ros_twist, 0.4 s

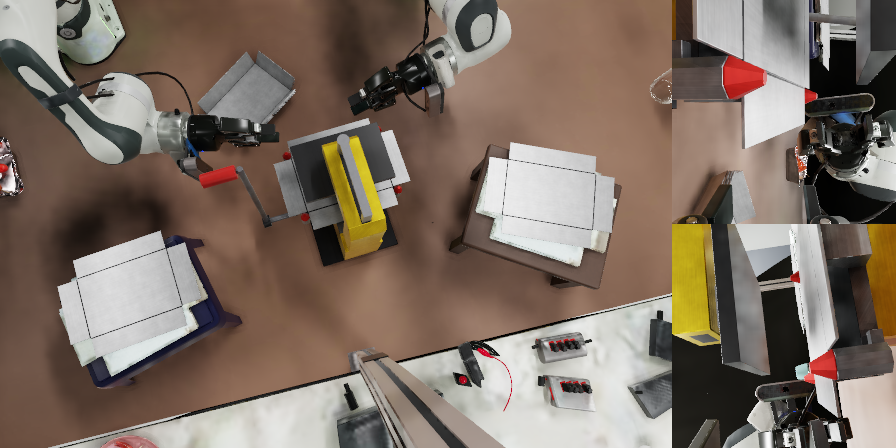R 474 -87 215, 24 97 1, -13 4 -99, 51. L 432 104 176, 20 -96 -19, 1 -20 98, 42. Camera 872 -43 1078, -20 5 -98, 23 97 0

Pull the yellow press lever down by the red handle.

right_twist: {linear: {x: 0.079, y: -0.139, z: 0.195}, angular: {x: -0.05, y: 0.61, z: 0.05}}
right_gripper: {position: 0.052}
left_twist: {linear: {x: 0.077, y: 0.067, z: 0.049}, angular: {x: 0.75, y: 0.40, z: -0.59}}
left_gripper: {position: 0.024}
